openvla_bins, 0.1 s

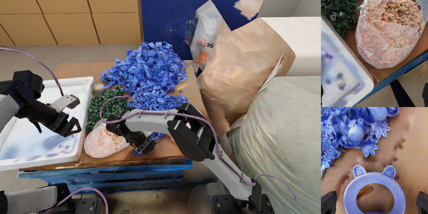R -66 168 743, 26 43 86, 70 53 -47, 74. L -341 66 598, 19 39 90, 87 37 -34, 90. Camera 726, 0 -67 -75

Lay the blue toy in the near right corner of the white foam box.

131 121 121 128 128 127 213 128 128 128 128 128 128 255
